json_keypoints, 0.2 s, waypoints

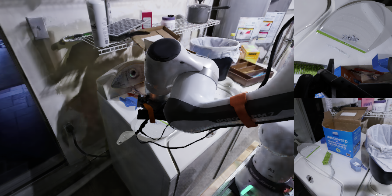R 379 215 164, 37 -30 -88, 64 77 1, 88. Camera 11 535 570, 65 -48 -58, -59 -81 1
{"arm": {"points": [333.8, 250.7, 269.6, 344.1, 173.0, 163.7, 413.1, 256.6, 164.6]}}

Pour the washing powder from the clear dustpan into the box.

{"arm": {"points": [349.6, 321.6, 261.3, 342.5, 236.6, 161.0, 430.3, 300.1, 159.5]}}
